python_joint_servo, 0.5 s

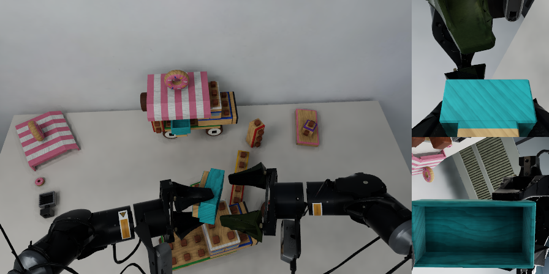R joints 12 74 -40 -95 -65 -94, 223 -44 254, 15 95 -28, -90 25 37, 98. L joints -24 75 -33 71 -55 20, 213 7 253, 23 -96 -16, -37 7 -93, 52. Camera 14 15 800, 54 -3 -84, -5 -100 0
right.servo_j([0.213, 1.293, -0.705, -1.654, -1.126, -1.636])
right.gripper.move(0.098)
left.servo_j([-0.422, 1.308, -0.580, 1.239, -0.965, 0.357])
left.gripper.move(0.052)

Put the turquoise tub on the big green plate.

right.servo_j([0.221, 1.302, -0.701, -1.652, -1.115, -1.631])
right.gripper.move(0.099)
left.servo_j([-0.421, 1.308, -0.580, 1.239, -0.966, 0.356])
left.gripper.move(0.011)
